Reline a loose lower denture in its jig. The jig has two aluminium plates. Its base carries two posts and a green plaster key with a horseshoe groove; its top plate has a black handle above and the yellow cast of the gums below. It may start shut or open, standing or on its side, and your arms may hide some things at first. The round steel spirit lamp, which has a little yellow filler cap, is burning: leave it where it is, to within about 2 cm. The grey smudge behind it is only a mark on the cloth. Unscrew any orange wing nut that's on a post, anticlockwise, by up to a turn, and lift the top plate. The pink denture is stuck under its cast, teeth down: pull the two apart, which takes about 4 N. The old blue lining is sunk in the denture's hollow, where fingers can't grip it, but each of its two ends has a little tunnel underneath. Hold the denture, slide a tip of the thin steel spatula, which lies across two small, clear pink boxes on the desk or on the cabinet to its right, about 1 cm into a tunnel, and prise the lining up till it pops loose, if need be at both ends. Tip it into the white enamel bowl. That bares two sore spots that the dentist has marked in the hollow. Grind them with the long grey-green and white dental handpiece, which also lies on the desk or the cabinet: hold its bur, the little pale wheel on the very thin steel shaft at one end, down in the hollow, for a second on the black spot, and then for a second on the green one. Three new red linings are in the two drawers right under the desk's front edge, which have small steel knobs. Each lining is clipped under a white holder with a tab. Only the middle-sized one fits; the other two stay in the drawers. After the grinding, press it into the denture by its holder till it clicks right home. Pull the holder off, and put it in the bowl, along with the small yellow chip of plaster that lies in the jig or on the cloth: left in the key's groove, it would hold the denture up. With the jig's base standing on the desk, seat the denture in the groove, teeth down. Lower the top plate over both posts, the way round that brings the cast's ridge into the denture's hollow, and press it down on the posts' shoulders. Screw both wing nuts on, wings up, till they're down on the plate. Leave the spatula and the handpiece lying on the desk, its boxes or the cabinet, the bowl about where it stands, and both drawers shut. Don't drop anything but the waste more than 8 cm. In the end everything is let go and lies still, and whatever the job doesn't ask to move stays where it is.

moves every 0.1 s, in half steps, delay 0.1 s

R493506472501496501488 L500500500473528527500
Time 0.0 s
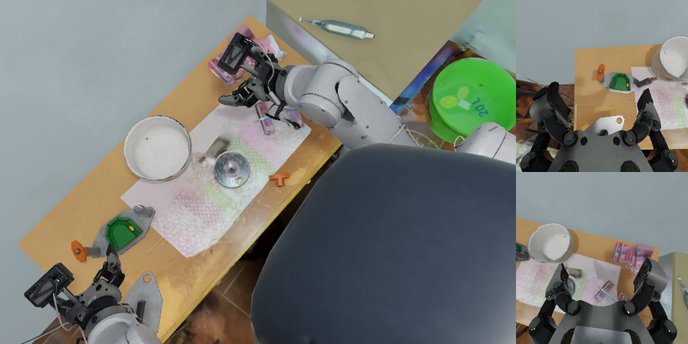C579 R482703346422554532543507590121e588702278 L409705242440556557570501572121e502697161

R488514445500494503488 L500500500447556552500
R485520428499492501481 L501502499434566559500
R485520428500492503487 L501504499433568561500
R485518428499490504481 L500500500436568560500
R486522427499490501486 L500500497436566560500
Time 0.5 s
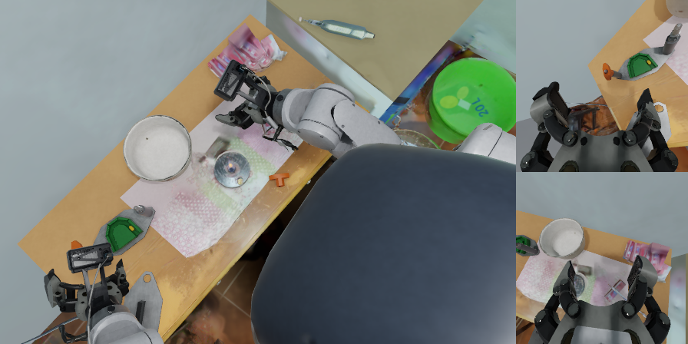C579 R479706333419552529537507593097e591702272 L410704243444558559578561515121e487689145

R485520428500492503480 L499500499434566562500
R483520427499492504487 L500500500436566560500
R483520430499492501481 L500500500436568560500
R479522431499492501487 L500500500434568562500e407388477
R473522434500492503480 L499498499434566562500e419394490
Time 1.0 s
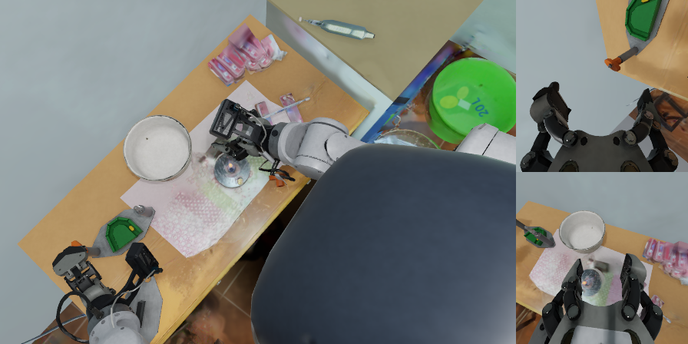C579 R474711316416550523531507595067e595701265 L411705244446562558520576438121e465668132

R474524437500492503486 L497498497434566562500
R469524439500490503488 L494502503449550532483
R467526442499492501494 L489508506463530501483
R463526446499492501500 L479502511470520497471
R458522448499492504500 L479504508470520497480
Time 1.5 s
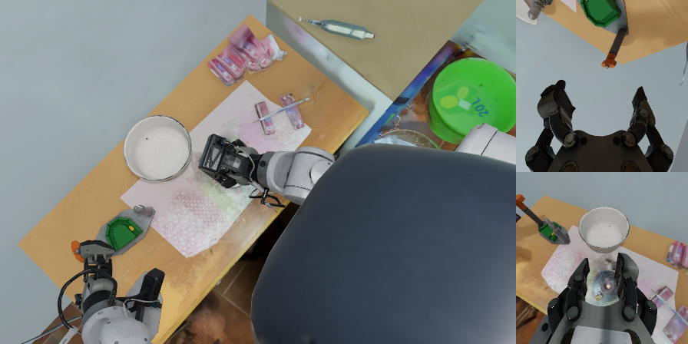C579 R466717300414548517523507597047e594700262 L411708245455575549466536413098e449650135

R454524452502492504500 L483504512470522494471e458462540
R453524454502492504500 L479502511470522494481e458456545
R449524455500492503500 L479500514472524495472
R446524458500492503500 L479502514472524495480
R445524460502492504500 L481506512473524494480
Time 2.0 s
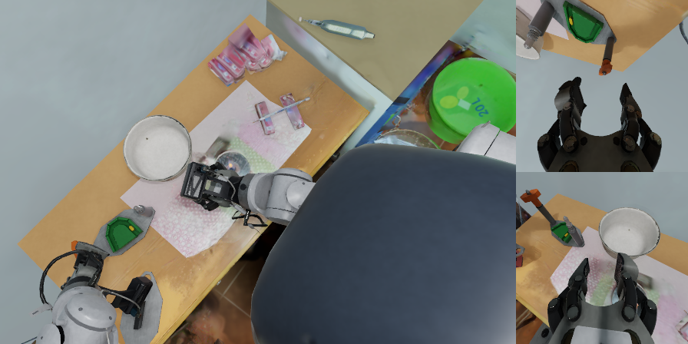C579 R455723289411545512516507598047e588701261 L409711247469588536450517415058e441643145

R445524460502492504500 L482506511474524492489e468454555
R445526460500492503500 L481506509473524491494e471452558
R448522462500494503500 L479504508476522491500
R465512476 L483500506487514496500
R471508478500496503500 L489502503488512495500
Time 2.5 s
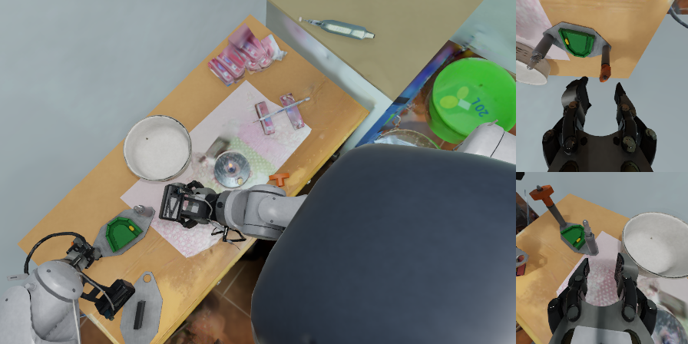C579 R442730279410543506510506599047e578702261 L406713249484597520433504426043e434634159

R471510481502496504500 L492504503487514493500e489466539
R472512480 L489502506488512495500e490462540
R478508482501496501500 L487500502490510499500
R483504487 L492502500493506499500
R490500493 L492504503490512493500
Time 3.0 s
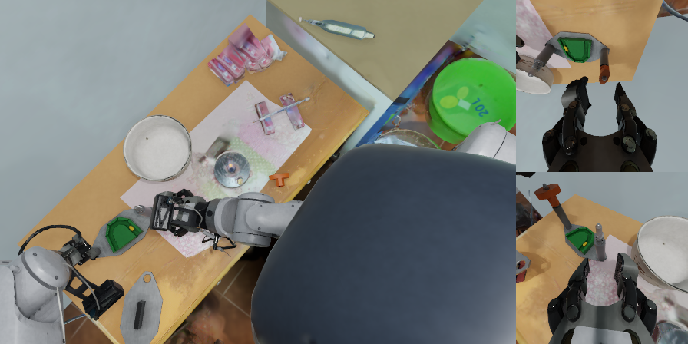C579 R437732276409541504507506600047e574702260 L405714249490599513427501432043e433629167

R494498497 L490506505484518491500e495470555
R497496500 L488504508486516492500e497464560
L485502505484516494500
L485504502483518492500
L487506505484518491500
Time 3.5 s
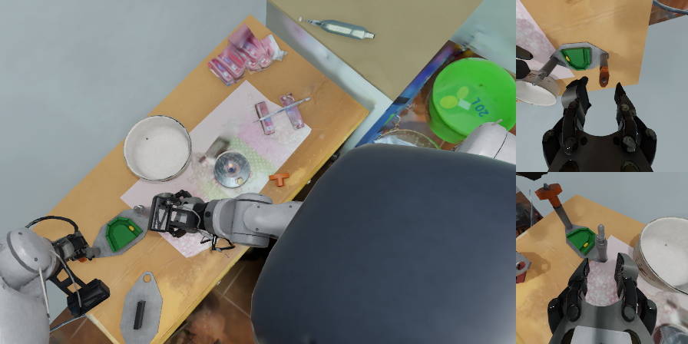C579 R436732275409541504507505600047e573702261 L403716250500600501417500444043e432625178

L492506503493508496500e504488539
L497504500e503486517
L496498496
hold
hold
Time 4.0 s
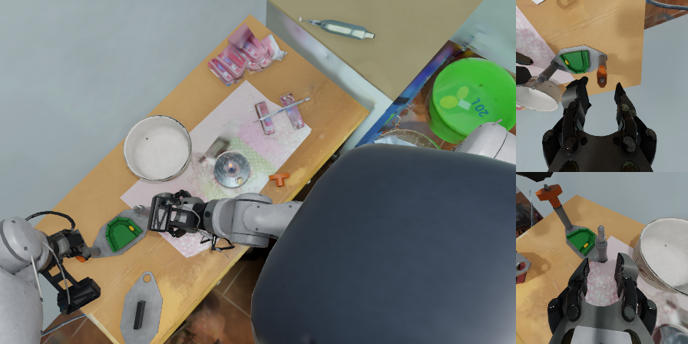C579 R436732275409541504507505600047e572702261 L402717251502600496414500449043e433624185

hold
R486508501 L500516503
R472514501 L500530503
R466520504 L500540500
R466520507 L499540499497498500500e504504525
R471518508 L499538499e505498527
R473514508e471498519 L496530496
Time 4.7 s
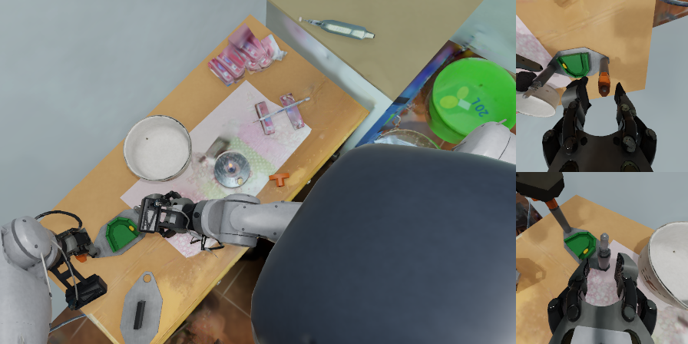C579 R429735275409540503506505600047e566702262 L402724252503600496414501449043e433626188

R485508508499500499471e484500518 L496516496500500500460
R494504503500498500471 L500508497500500500460
R502504504500500500482 L499502499500498500472
R503506503500502500495 L500502500500500500480
R503506503500502500495 L500502500500500500480
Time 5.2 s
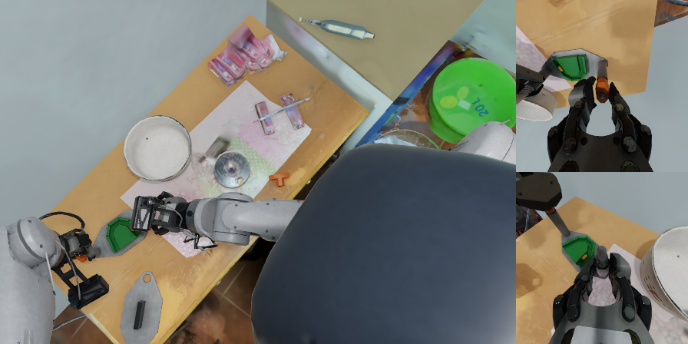C579 R426736276408540503506506600023e563702264 L402727251502600496414500449021e433626190

R503506503499500499495 L500502500500500500480
R503506503500500497505 L500500500500456500490
R503504503 L499500499500412500490
R503504503 L500500500501398499490
R501504501 L500500500501398499490
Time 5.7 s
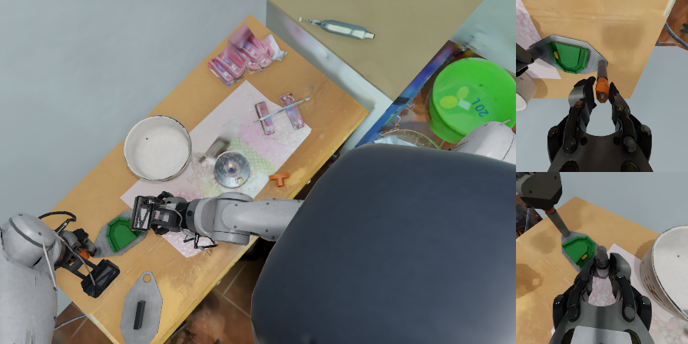C579 R426736276409540503506506600023e563702264 L402727252504600497443499418021e433628189

R501504501 L500500500501408499490
R501504501e502502515 L501500501501416499490
R501504501e502502518 L501500501501436499490
L500500497497452500490
L500500494496454502490e508450535
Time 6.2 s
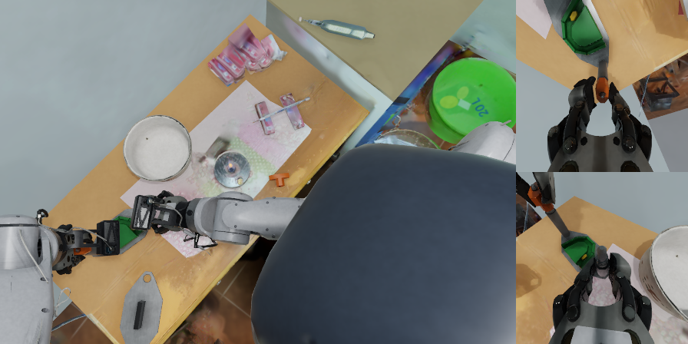C579 R426736276409540503506506600023e563702266 L401726253506600502513501401021e433628189

L500500494499454501490
L500500497499452501490
L500500497497450500490e506484517
L500500497497444500490
L500500497500440500490
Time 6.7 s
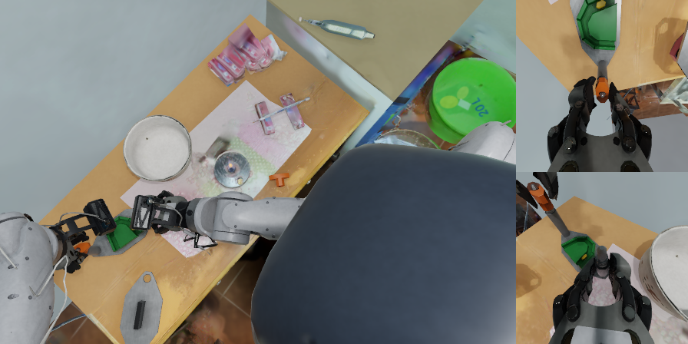C579 R426736276409540503506506600023e563702266 L400726253504600503557500418021e435621194

L500500497500430500490
L501500499500418500490
Re502502515 L501500499497408500490
Re501502517 L501500499499400499490
L501500499500398500490
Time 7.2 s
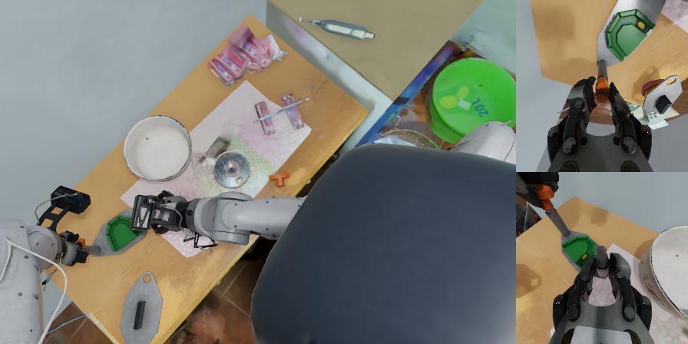C579 R426736276409540503506506600023e563702267 L399726252501600505598500480021e435620195

L501500499500398500490
L501500499501400499490e492526473
L501500499501400499490e490530469
L500500500501400499490
L500500500501402499490
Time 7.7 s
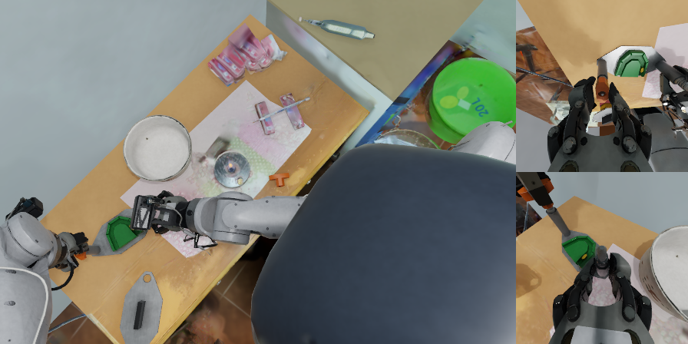C579 R426736276409540503506505600023e563702268 L399725251496600504572500569021e434624191

L499500499501402499490
L499500499500400500490
L499500499500420500490e498540473
L497502497501444501490e498496496
L497502500501454501490
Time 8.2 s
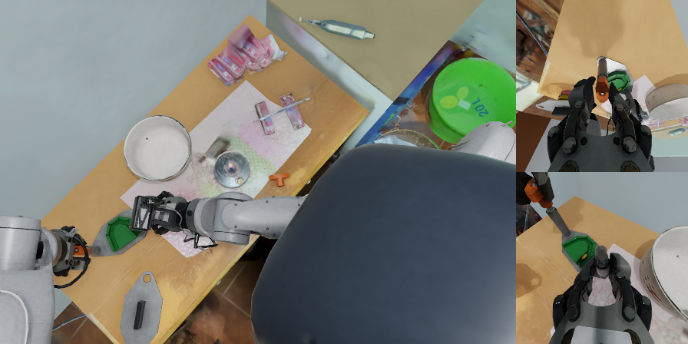C579 R426736276409540503506506600023e563702268 L400725250496600500498500600021e433629187

L497500494497458503490
L497502494497454503490e508454532
L498502493497452500490
L498502493497450500490
L498502493497446500490
